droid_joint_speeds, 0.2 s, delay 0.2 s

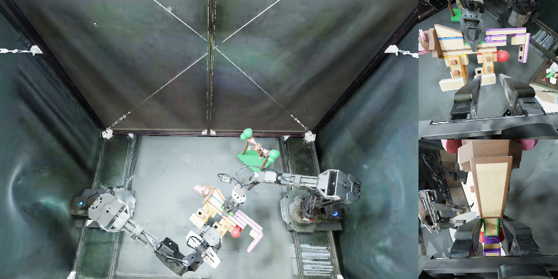R joints -20 -6 40 74 49 -25, -38 -74 163, -56 62 -54, 43 -34 -84, 31. L joints -32 22 -16 44 75 -89, -144 -31 209, 47 -52 -71, -68 -73 7, 37. Camera -223 8 1241, 45 -1 -89, 1 -100 2

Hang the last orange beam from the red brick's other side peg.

[-0.01, 0.11, -0.32, -0.61, 0.23, -0.42, 1.00, -0.01, -0.01, 0.01, 0.00, 0.01, -0.02, 0.41]
